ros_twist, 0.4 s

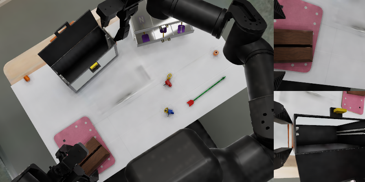R 535 -120 141, -7 43 -90, 99 16 0, 56. L 211 196 56, 8 -30 -95, -97 -23 0, 108. Camera 145 22 1338, 14 -9 -99, -54 -84 0

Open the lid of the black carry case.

right_twist: {linear: {x: 0.001, y: 0.001, z: -0.023}, angular: {x: 0.00, y: 0.00, z: 0.00}}
right_gripper: {position: 0.015}
left_twist: {linear: {x: 0.000, y: 0.000, z: 0.000}, angular: {x: 0.00, y: 0.00, z: 0.00}}
left_gripper: {position: 0.107}
